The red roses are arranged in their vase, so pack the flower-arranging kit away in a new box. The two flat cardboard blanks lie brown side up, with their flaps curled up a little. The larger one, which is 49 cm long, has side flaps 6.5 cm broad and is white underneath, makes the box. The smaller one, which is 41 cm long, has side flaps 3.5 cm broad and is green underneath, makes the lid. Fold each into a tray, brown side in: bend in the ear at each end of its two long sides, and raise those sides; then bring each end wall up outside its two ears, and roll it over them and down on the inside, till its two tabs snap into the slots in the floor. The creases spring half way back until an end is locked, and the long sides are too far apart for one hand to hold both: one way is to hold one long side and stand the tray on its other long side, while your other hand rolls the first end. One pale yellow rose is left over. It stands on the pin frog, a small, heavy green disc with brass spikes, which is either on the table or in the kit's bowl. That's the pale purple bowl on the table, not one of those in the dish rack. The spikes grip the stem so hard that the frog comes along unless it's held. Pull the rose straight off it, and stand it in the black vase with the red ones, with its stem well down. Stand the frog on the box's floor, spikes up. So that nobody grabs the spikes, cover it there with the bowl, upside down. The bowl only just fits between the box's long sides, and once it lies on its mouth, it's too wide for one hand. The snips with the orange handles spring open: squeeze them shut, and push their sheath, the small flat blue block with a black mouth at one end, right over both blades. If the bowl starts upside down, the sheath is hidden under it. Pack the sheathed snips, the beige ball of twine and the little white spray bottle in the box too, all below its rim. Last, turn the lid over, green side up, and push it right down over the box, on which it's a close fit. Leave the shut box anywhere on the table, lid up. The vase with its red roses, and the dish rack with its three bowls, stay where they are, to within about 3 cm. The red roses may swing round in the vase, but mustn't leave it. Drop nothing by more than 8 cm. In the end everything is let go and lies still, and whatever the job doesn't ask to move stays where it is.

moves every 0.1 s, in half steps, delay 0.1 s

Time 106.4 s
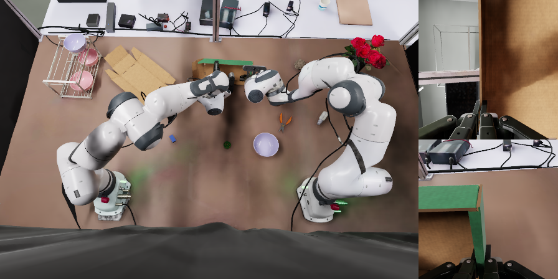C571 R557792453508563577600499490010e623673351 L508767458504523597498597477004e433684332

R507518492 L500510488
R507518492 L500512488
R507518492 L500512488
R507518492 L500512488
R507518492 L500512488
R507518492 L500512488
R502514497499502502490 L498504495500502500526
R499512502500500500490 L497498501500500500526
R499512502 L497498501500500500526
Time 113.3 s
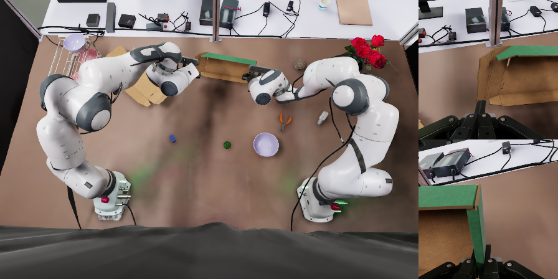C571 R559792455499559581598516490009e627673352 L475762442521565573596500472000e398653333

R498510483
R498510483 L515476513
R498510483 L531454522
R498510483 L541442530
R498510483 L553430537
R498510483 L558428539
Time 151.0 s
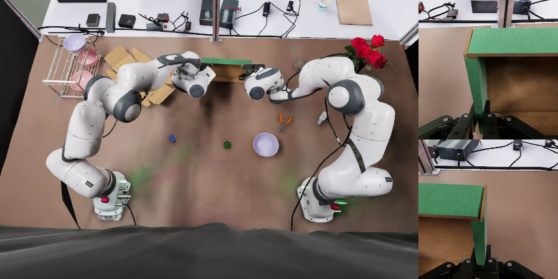C571 R556792456504565576600496498010e624675352 L488793459506566575600501491011e411682353

R499514502499494497490 L495498502504490500490
R499514502499494497490 L497498501504492500490
R499514502499494497490 L497498501504492500490
R499514502499494497490 L497498501504494500490
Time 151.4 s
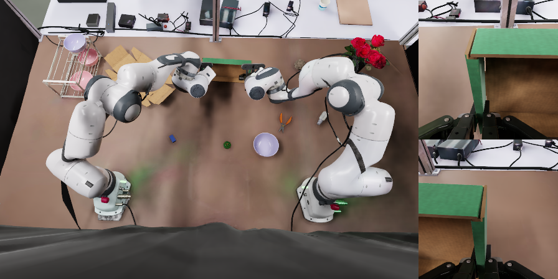C571 R556792456504565576600496498010e624675352 L487793459505566575600500493010e412682353

R499514502499494497490 L497498501504494500490
R499514502498494499490
R499514502498494499490
R498512503498494499490 L496498503
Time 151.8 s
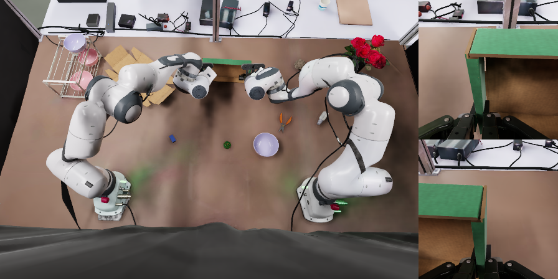C571 R556792456504565576600496498010e624675352 L487793458503565576600500496010e412682352

R498512503498494499490 L498498503
R498512503498494499490 L498498503
R498512503498494499490 L498498503
R498512503498494499490 L498498503
R498512503498494499490 L498498503
R498512503498494499490 L498498503
R498512503498494499490 L498498503
R499508502500498500518 L497498501
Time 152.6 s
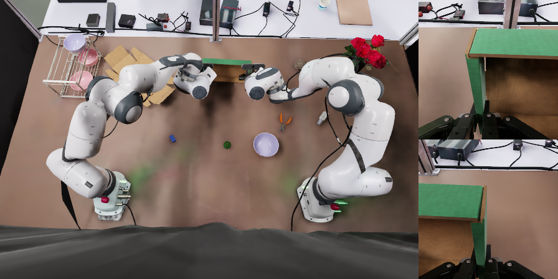C571 R556792456504565576600496498010e624675352 L487793458502565576600500497010e413682352

R499502502500500500518
R499502502500500500518
R500492504502500501508
R498460487503498499500 L510500490
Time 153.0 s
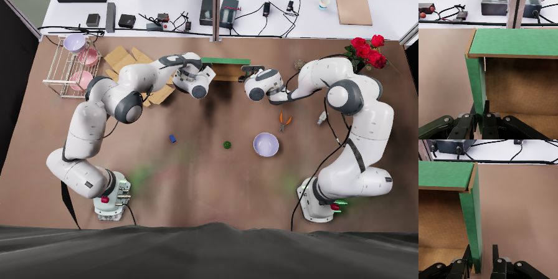C571 R556796454504567574600496498028e624676353 L485793460501564577600501498010e413682352

R495430468505496498500 L513500489
R495412444504494497500 L513500489
R499410449504496497500 L510500490
R509404459505486487500 L506500494
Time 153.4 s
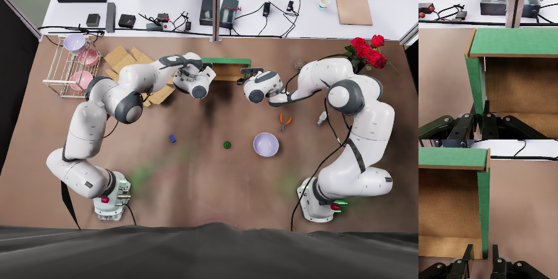C571 R553796449502568573600496500028e624675352 L486793459502564577600501497010e413682352

R515404469506476476500
R518408480507468467505 L497500494503500499490
R518412485504462463505 L497502489505500498490
R517414491505460462507 L495502484507500499490
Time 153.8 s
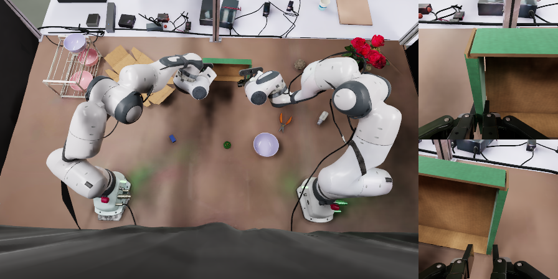C571 R553789445500567574598486513031e624668347 L487793459503564577600500496010e413682352

R517416494505460462500 L495502481509498500490
R518416496505460462505 L491500479511498501490
R516416495504460461500 L489500475511496501490
R516414495504460461505 L488500477508496502490
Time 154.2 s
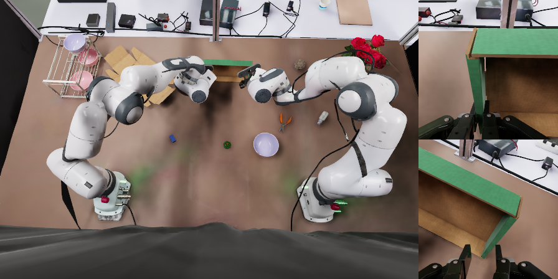C571 R554783444496568574589469533037e625663344 L488793458504560580600499495010e414682351

R516414495504460461500 L487500479505496503490
R517412494504460461505 L485498482
R517412494504460461500 L483498486
R517412494501460462505 L482498488
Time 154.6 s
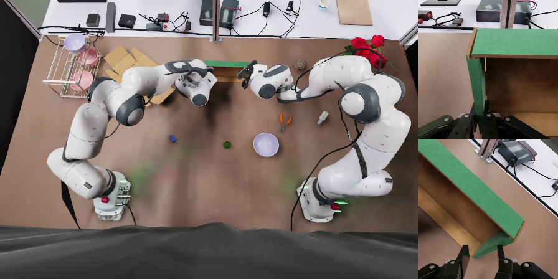C571 R554777443494570571572454551042e626660340 L489793456504558581600499495010e415682350

R516410493499462461500 L482498488
R516410493496462461506 L483498490
R516408493495464460500 L486498492
R513410493490464460506 L490498497
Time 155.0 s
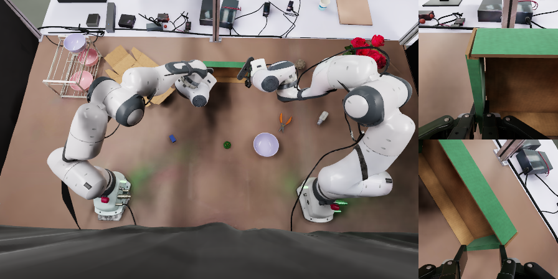C571 R555771442493574567550445567047e626656337 L488793455503558582600500496010e415681350

R510410494487466463500 L493498501
R503416499480468466507 L498498503
R501424503475472467500 L500498504
R490432513469476473507 L502498505
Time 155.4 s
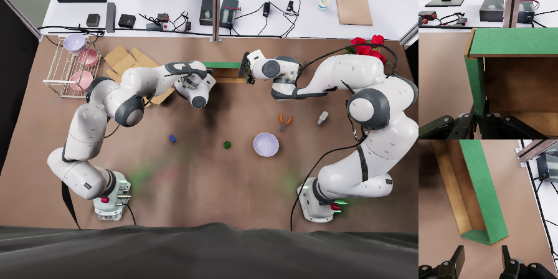C571 R555764441496583556528447580054e627654334 L487793454503558582600501496010e415680349

R480438523463478479500 L502498505
R468452533459482491507 L502498505
R458466543454484500500 L503498504
R461478540468490505500 L503498504
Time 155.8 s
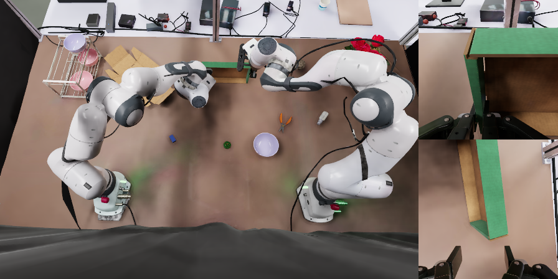C571 R554759441502593538513463592062e628655336 L486793454502558582600501497010e415680349

R460484542469492510500 L503498504
R462486536470494513500 L503498504
R463480530470494513500 L504498505
R466472527480496512500 L504500505
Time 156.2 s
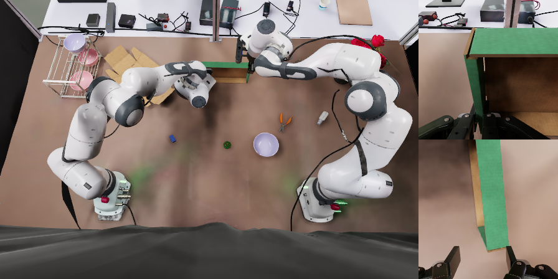C571 R551761445498598520511480597064e629664345 L486793454502558582600501497010e415680349

R466468524482496511506 L505500503
R464468519484496512506 L503500502
R463466516482496513505
R462464518481494514500
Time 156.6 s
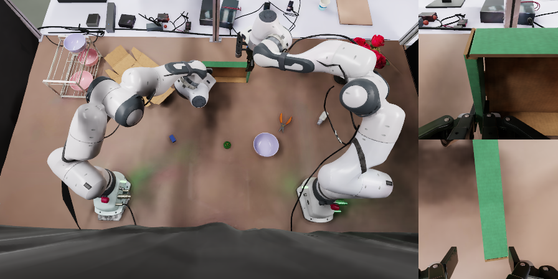C571 R549761448493599510511491599070e628671350 L486793455502557582600501497010e415680349

R466466520483496514500 L502504501
R470466517490496510500 L503504499
R474468513495496509500 L503504499
R477466508497496505500 L501504498
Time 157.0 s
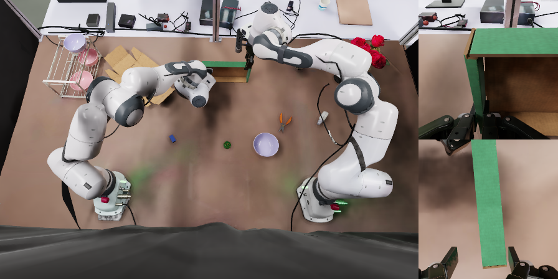C571 R547762450488599502510499599069e627677354 L486793455502557582600501497010e415680349

R480462503 L503504499
R481460501 L503504499
R481458501 L503504499
R486464501 L503504499
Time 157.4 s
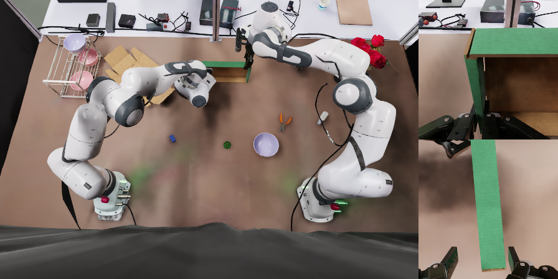C571 R546761450487599500509501600069e626678354 L486793455502557582600501497010e415680349

R493476501 L503504499
R500488500
R504498500
R507502499
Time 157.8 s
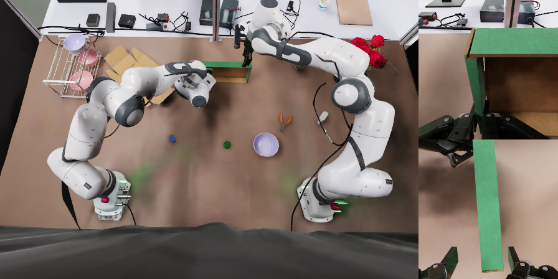C571 R544757450485599500508501600069e625678354 L487793455502558582600501497010e415680349

R505502498
R505502498
R505502498
R505502498
R505502498
R504500497
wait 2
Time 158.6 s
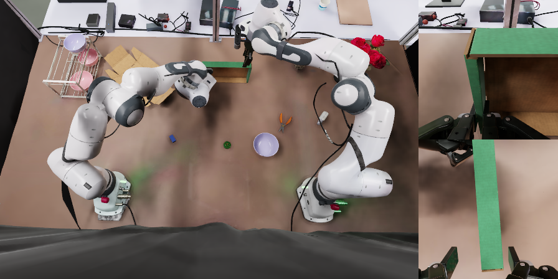C571 R544757450486599500509501600069e625678354 L487793455502558582600501497010e415680349

hold
hold
hold
hold
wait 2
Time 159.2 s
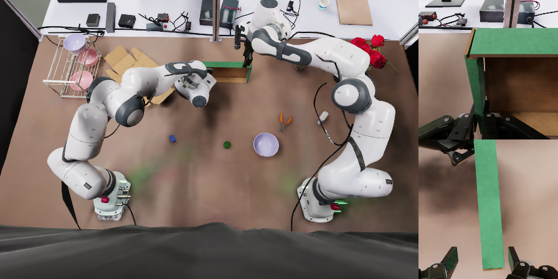C571 R544757450486599500508501600069e625677354 L487793455502558582600501497010e415680349

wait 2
R500512512502496501500
R502522522502492501500
R501536523502490501500
R496548523501492503500
R488556521
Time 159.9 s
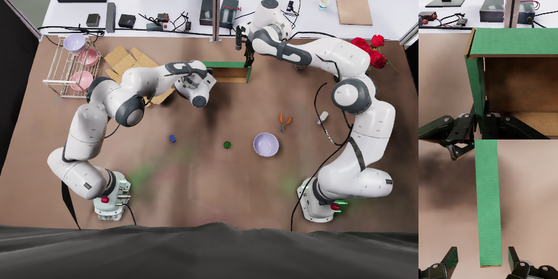C571 R546759451487599500505500600069e625678354 L487793455502558582600501497010e415680349

R486558517
R484548516
R487542515
R488536514
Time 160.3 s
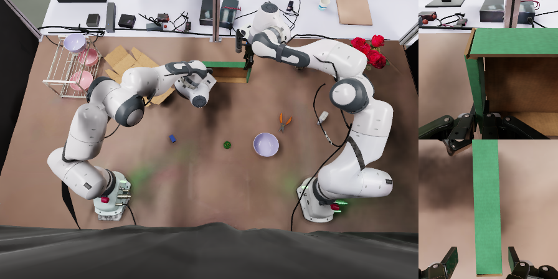C571 R546765451486599499504502600069e625681356 L487793455502558582600501497010e415680349

R489534515
R489528515
R489528515
R489530515
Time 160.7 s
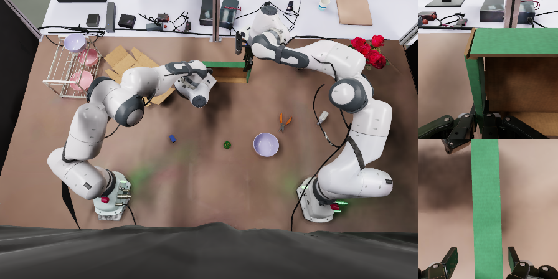C571 R546768451485599498505502600069e626682356 L487793455502558582600501497010e415680349

R489532515
R491534516504498497500
R491530516505498496500
R491524516506498497500
